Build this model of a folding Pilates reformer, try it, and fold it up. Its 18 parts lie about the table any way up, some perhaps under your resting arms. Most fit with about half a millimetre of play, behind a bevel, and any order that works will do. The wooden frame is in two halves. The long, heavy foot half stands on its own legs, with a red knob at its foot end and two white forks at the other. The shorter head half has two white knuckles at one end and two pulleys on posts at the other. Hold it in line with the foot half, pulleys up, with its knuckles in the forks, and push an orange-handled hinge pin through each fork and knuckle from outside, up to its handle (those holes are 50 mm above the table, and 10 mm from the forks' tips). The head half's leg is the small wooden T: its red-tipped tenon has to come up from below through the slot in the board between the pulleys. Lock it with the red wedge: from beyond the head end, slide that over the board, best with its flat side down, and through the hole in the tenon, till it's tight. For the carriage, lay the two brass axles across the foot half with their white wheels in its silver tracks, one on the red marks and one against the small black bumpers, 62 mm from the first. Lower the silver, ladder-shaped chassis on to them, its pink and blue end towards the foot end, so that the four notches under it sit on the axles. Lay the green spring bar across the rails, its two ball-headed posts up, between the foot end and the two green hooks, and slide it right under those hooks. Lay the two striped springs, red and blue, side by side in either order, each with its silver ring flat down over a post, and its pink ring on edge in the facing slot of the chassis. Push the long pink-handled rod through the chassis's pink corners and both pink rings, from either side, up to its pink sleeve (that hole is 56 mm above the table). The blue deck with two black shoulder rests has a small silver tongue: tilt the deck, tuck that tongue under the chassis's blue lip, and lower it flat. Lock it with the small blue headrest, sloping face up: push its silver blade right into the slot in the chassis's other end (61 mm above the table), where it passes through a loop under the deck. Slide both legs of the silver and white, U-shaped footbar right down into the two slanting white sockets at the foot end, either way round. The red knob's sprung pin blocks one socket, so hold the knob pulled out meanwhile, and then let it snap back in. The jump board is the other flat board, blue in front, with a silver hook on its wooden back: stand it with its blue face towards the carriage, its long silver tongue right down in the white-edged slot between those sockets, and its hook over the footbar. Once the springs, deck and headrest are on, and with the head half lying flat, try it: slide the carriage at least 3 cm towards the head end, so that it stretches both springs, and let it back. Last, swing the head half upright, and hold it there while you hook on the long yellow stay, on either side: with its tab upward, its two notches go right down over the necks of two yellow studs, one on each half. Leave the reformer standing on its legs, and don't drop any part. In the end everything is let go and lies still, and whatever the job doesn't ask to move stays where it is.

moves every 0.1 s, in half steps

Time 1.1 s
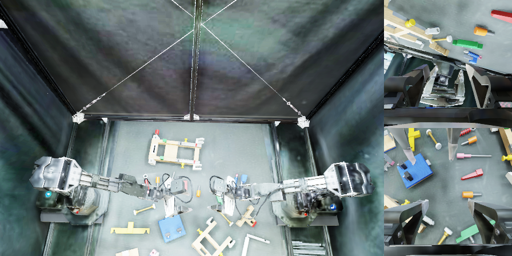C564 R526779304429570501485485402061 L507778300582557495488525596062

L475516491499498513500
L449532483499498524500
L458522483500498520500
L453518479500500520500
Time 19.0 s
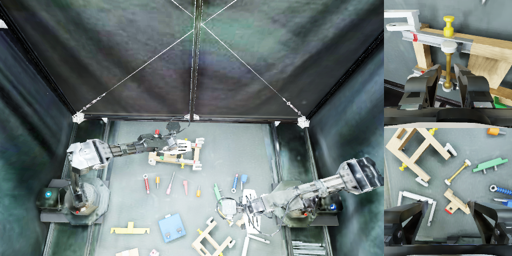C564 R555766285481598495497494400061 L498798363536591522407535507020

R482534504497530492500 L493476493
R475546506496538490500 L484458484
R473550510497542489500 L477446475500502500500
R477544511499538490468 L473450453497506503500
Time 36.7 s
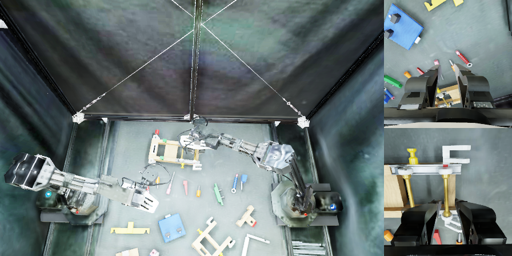C564 R514790360500600500401500511020 L460765298505598518411496546021

R513422470503494506500 L523506469535500510506
R516430465503494506500 L524506470531500506500
R524446451501492504500 L524508467531502503500
R533456442501490504500 L525508466531502500500
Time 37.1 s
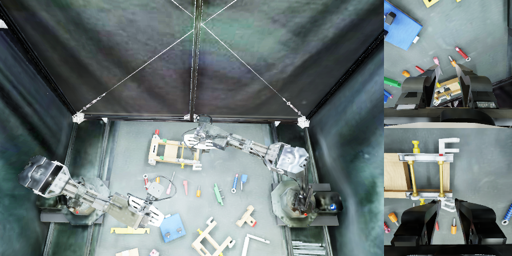C564 R517778355496600502400496509020 L464768292500593537412483544026

R535458439503490506500 L528510463531502497500
R541464436503490506500 L527510459531502494500
R547468436503490506500 L525510455531504492500
R547472439504490504500 L525508455530504490500
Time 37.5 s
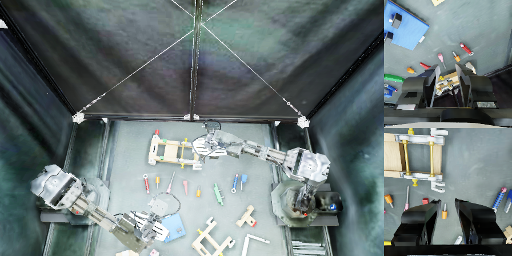C564 R525770345491600504400491504020 L468771285503584553412477541026

R551478441501490504500 L523508452528506486500
R554484441501490504500 L521506451527506484500
R555488442501490504500 L518506448527506484500
R558494442501490504500 L517506446527506482500
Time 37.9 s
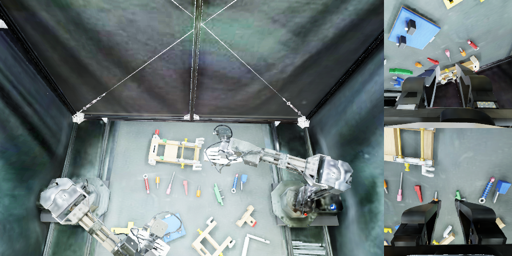C564 R535765336487599506401487499020 L472774276511574566411477540026

R561500442503488503500 L514506443524506479500
R561504445503490503500 L511504443523508477500
R561508451501490504500 L511506435523510475500
R562516452500490503500 L509512429525512472500
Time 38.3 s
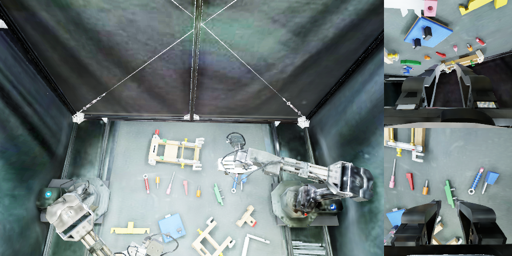C564 R546762328481598507402482494020 L474777266523561576411482541026

R547518465500492500500 L504506442520510477500
R533518470499492499500 L500512443516512479500
R527520476500494497500 L501520442516512476500
R524522479500494497500 L500524441516512476500
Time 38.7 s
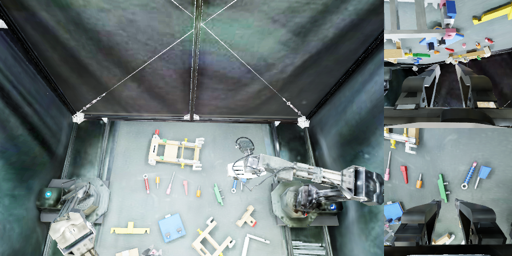C564 R553763323478597508403479491020 L474783256535549580412489546026

R514520483499494496500 L496530436514516477500
R504518490497496494500 L493534439514516477500
R500518494499498493500 L493536439514518477500
R499518496499498493500 L494518458510512484500
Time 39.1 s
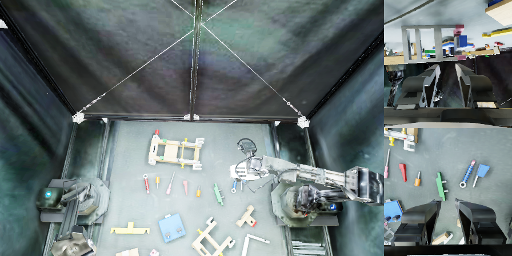C564 R554763322477597508403478490020 L473791246548537580416494554026

R499518496499496493500 L494514466507510487500
R499518496499498493500 L494514469506510486500
R499514496 L494514472504510484500
R499512496 L492510469503510486500
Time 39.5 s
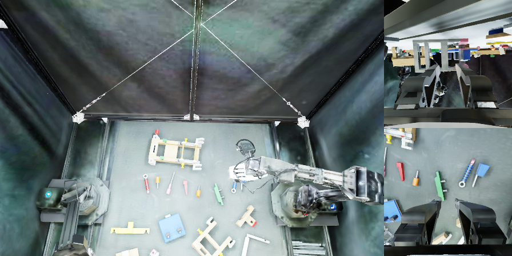C564 R554764322480598507403480489020 L472796241555531578419497558026

R500506500 L494504475503508489500
L497498483503506492500
L503494494501504493500
L506492500499502493500
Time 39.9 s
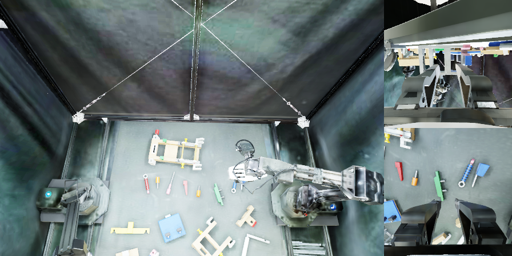C564 R554765322480598507402481489020 L472799239558527576421498561026

L510494504
L510496510
L511496514501502496500
L510494513
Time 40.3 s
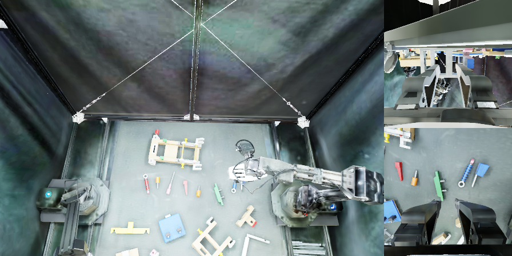C564 R554765322480598507402481489020 L473800239560527575422500562026

L507492507
L504490504
L503488506
L503488506
L503488506
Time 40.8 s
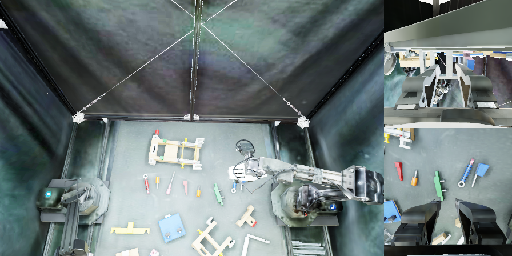C564 R554765322480598507402481489020 L473800240560526575422499563026

L503488506
L503488503
L501488499
L500492497
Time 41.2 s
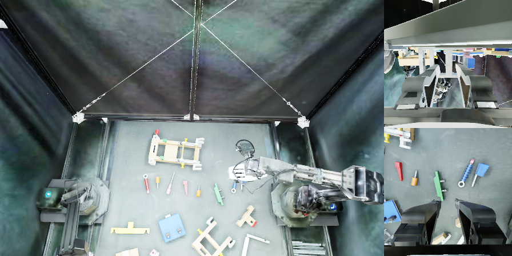C564 R554765322480598507402481489020 L473799241560525576422500562026

L500494500
hold
hold
hold
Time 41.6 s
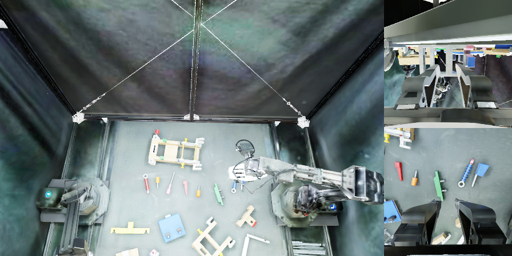C564 R554765322480598507402481489020 L474799240560526576422500562026

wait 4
L507506513
L516510524
L523512531
L525512528
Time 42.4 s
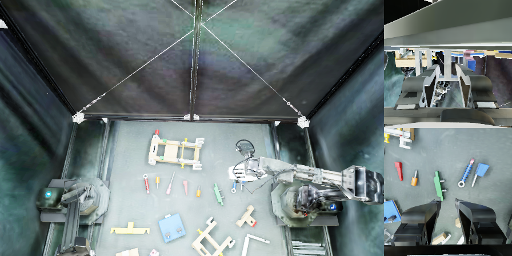C564 R554765322480598507402481489020 L476800244560526576421500562026

L518508518
L511506511
L506502503
hold
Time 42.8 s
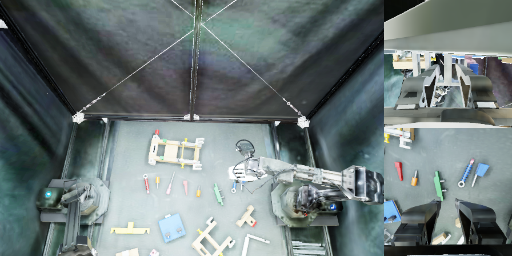C564 R554765322480598507402481489020 L477801246560526576422500562026

hold
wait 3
L501500501499500501474
L501502501499500501474
L500502500500500500487
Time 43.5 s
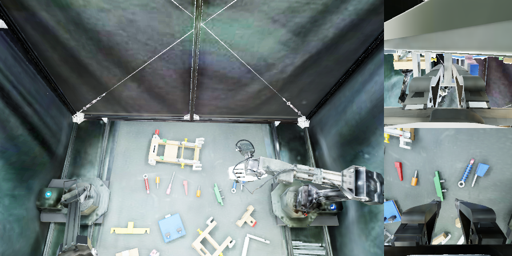C564 R554765322480598507402481489020 L478801246560526575422500562013

L499500499500500500488
L497502500500500500488
L499502501500500500488
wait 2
L500494500
L500484500
L500468500
L501454499
L500450500
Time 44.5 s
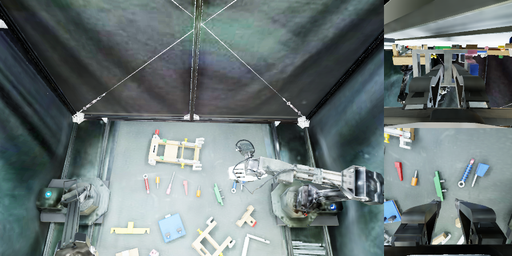C564 R554765322480598507402481489020 L478797246560527575422501562013

L500448500
L500464500
L500480500
L501492499
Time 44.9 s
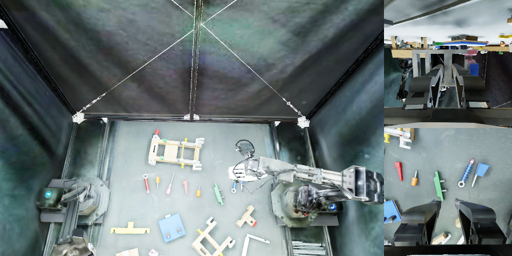C564 R554765322480598507402481489020 L477792246560527576421501562013

L501494499
L501494499
L501492499
L501494499
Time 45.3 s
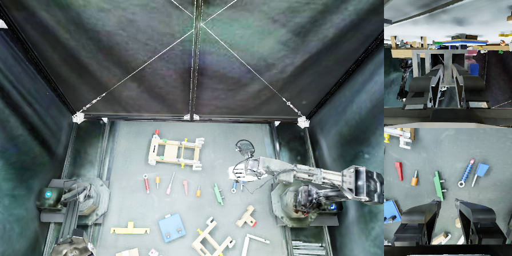C564 R554765322480598507402481489020 L477791246560526576422501562013

L501496499
hold
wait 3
R508500525499510501500 L511488523496486507490
R517500551499522501500 L521476547496474513490
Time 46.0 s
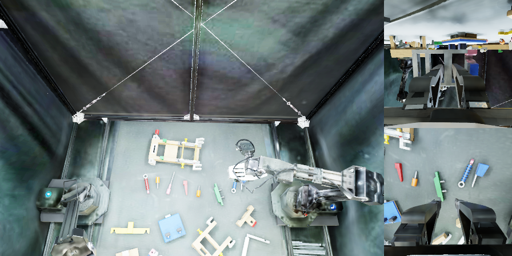C564 R555765323480598507402481492020 L478790248557528577420498560013

R528500576500532500500 L527468569492464517490
R534498582500536500500 L528468576490460518490
R532500566500530500500 L524468572487460518490
R530500552500524500500 L520466571486462520490
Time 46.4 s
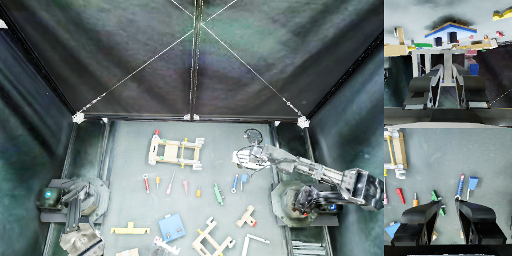C564 R559765336482598511403481511020 L482784261534537586409491540013

R518500530500514500500 L514464571483464520490
R510500513 L514464568482464518490
R504500504 L510464566479464518490
R504500501 L510466566477466520490
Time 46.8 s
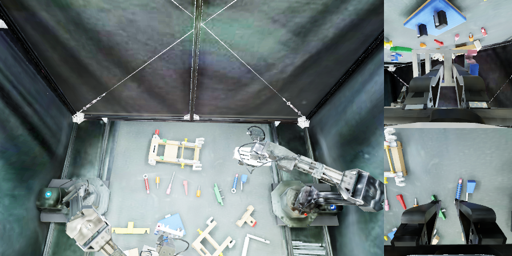C564 R561765338482598511403481515020 L484778273510549587404481522013

L507462566476468518490
L506460565475468517490
L503458562472470517490
L503458562470470516490
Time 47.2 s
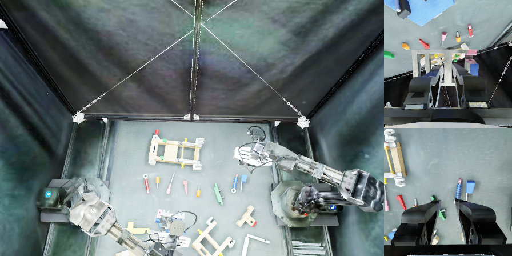C564 R561765339482598511403481515020 L484771285488561578404472508013

L500456559469472514490
L499454561466474514490
L499454561463476511490
L496454561462476510490
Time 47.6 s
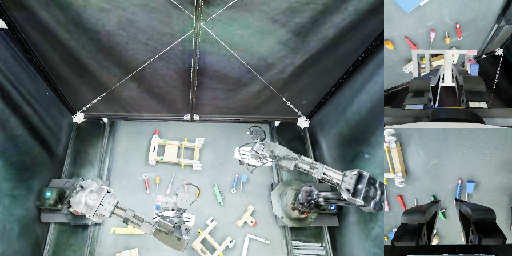C564 R561765339482598511403481515020 L483763296471573562407463500013

L506470562460480506490
L514486559460484506490
L528512559459488504490
L537530559459490501490
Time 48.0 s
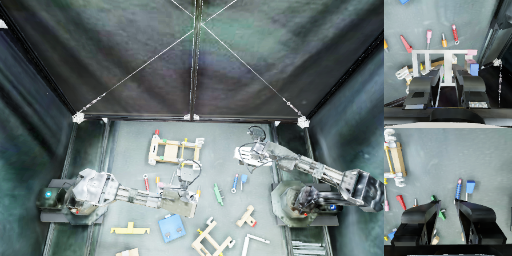C564 R561765339482598511403481515020 L485760308463584540409459502013

L531532542472492500490
L532536544473494499490
L538542544469496497490
L535540544472496497490
